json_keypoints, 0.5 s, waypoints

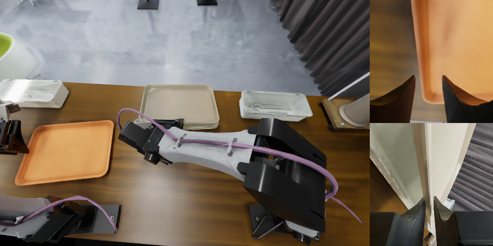R 312 18 62, 80 -15 -58, 58 -1 81, 11. L 206 573 52, 17 0 -99, 10 -99 2, 36. Camera 56 2 552, 46 0 -89, 0 -100 0
{"right": {"points": [215.6, 35.8, 131.7, 303.0, 18.0, 49.9, 320.9, 17.6, 74.9]}, "left": {"points": [185.6, 573.2, 170.5, 208.3, 545.4, 52.6, 202.8, 601.1, 51.7]}}

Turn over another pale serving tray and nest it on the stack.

{"right": {"points": [219.0, 30.5, 126.7, 311.0, 12.0, 51.2, 322.4, 12.7, 67.6]}, "left": {"points": [185.5, 573.1, 170.4, 208.3, 545.4, 52.5, 202.7, 601.0, 51.6]}}
